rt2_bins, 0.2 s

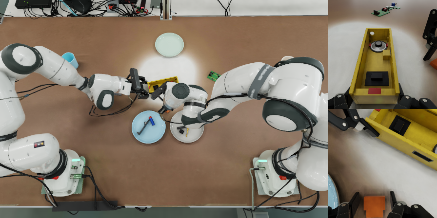R 312 15 13, 18 18 -97, 70 -72 0, 56. L 429 100 19, 18 -78 -60, -98 -22 -1, 71. Camera -91 17 1055, 35 1 -94, 0 -100 -1

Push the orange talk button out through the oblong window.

0 128 128 128 128 128 128 94 128 128 128 128 128 128 166
